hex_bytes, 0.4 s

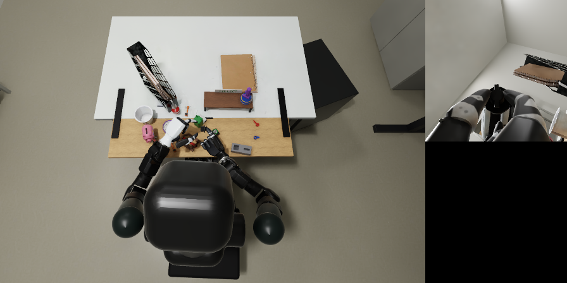R -17 951 394, -52 -58 63, -21 80 57, 15, tips 6 56 210, 13 87 202, -3 55 138, -25 64 135, -47 75 136. L -64 949 395, 98 13 13, -3 -59 81, 47, tips 6 41 186, 16 139 186, 25 88 133, 47 96 126, 69 107 120. Camera 1120, 1 95 32, 100 -1 0

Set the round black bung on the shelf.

80C7F97F48187F07F9FFF8008008008008008008008008008008008008008008008047FE8037F67F68038B5800800800800800800800800800800800800800800800
